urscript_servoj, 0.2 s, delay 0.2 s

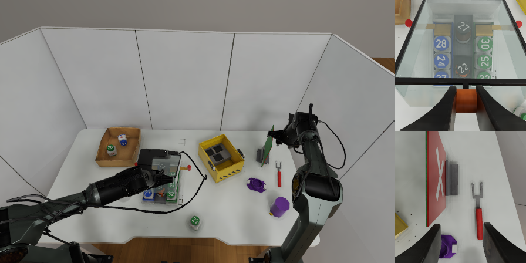R joints -14 108 -95 -1 62 2, 441 -420 220, 31 -9 -95, -27 -96 0, 40. L joints -53 83 -61 29 59 -65, 257 106 249, 50 -1 -87, -3 -100 -1, 18. Camera -103 -45 923, 65 -1 -76, 1 -100 2
servoj([-0.2521, 1.8774, -1.6622, -0.0180, 1.0776, 0.0392]) # right
rq_move(154) # right
servoj([-0.9301, 1.4402, -1.0710, 0.5025, 1.0309, -1.1366]) # left
rq_move(209) # left

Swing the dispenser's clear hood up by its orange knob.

servoj([-0.3072, 1.7468, -1.3252, 0.0099, 0.8514, -0.0477]) # right
rq_move(153) # right
servoj([-0.8460, 1.4853, -1.2780, 0.5102, 1.0840, -0.9969]) # left
rq_move(255) # left
